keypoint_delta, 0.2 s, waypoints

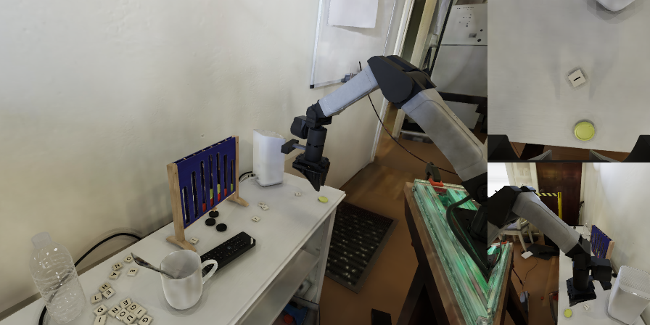R 261 435 775, -6 100 2, 56 2 83, 44. Camera 504, 0 41 91, 100 0 0

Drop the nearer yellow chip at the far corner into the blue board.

R507505508511501504505499497
